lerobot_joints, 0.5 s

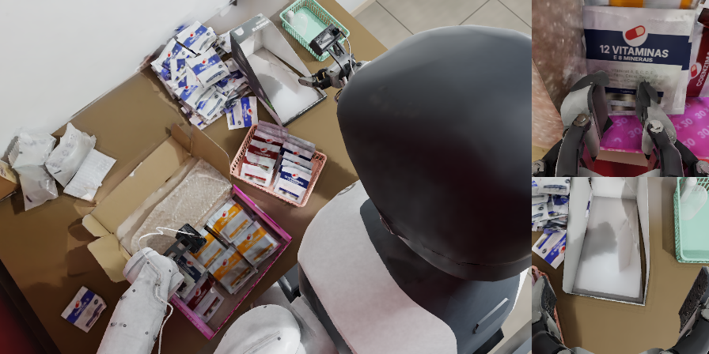R joints -89 -75 90 -126 -73 2 63, 456 -234 193, 80 14 -58, 15 -99 -3, 120. L joints 45 -8 -12 -119 50 -24 -51, 251 365 56, 7 2 -100, -96 -25 -7, 24. Camera 86 194 1125, 21 -16 -96, -59 -81 0
{"right_j1.pos": -89.3, "right_j2.pos": -75.3, "right_j3.pos": 90.3, "right_j4.pos": -126.3, "right_j5.pos": -73.5, "right_j6.pos": 1.7, "right_j7.pos": 63.2, "right_grip.pos": 100, "left_j1.pos": 45.0, "left_j2.pos": -8.1, "left_j3.pos": -12.3, "left_j4.pos": -119.3, "left_j5.pos": 50.3, "left_j6.pos": -24.3, "left_j7.pos": -51.5, "left_grip.pos": 20}

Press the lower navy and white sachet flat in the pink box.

{"right_j1.pos": -89.3, "right_j2.pos": -75.3, "right_j3.pos": 90.3, "right_j4.pos": -126.3, "right_j5.pos": -73.5, "right_j6.pos": 1.7, "right_j7.pos": 63.2, "right_grip.pos": 100, "left_j1.pos": 45.8, "left_j2.pos": -9.7, "left_j3.pos": -11.6, "left_j4.pos": -117.7, "left_j5.pos": 51.5, "left_j6.pos": -23.8, "left_j7.pos": -50.8, "left_grip.pos": 20}
